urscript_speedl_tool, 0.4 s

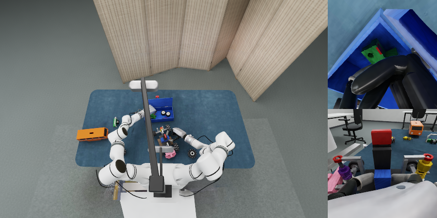R 20 1205 395, -88 32 -35, -37 0 93, 29, tips -2 93 126, -16 119 151, -14 79 81, -30 80 71, -46 83 61. L -121 1264 616, 22 96 -17, 64 -1 77, 32, tips 0 91 123, 20 123 149, 18 80 81, 34 81 71, 54 79 71. Camera 1288, -1 88 48, 100 1 0

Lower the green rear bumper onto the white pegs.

speedl(in_tool([0.000, 0.000, 0.000, 0.00, 0.00, 0.00]), a=5) # right
rq_move(255) # right
set_thumb([0.000, 0.000, 0.000]) # right
set_index([0.000, 0.000, 0.000]) # right
set_middle([0.000, 0.000, 0.000]) # right
set_ring([0.000, 0.000, 0.000]) # right
set_little([0.000, 0.000, 0.000]) # right
speedl(in_tool([0.000, -0.001, 0.001, 0.00, 0.01, 0.00]), a=5) # left
rq_move(255) # left
set_thumb([-0.005, 0.010, -0.020]) # left
set_index([0.001, -0.027, -0.008]) # left
set_middle([0.000, 0.000, 0.000]) # left
set_ring([0.000, 0.000, 0.000]) # left
set_little([0.000, 0.000, 0.000]) # left
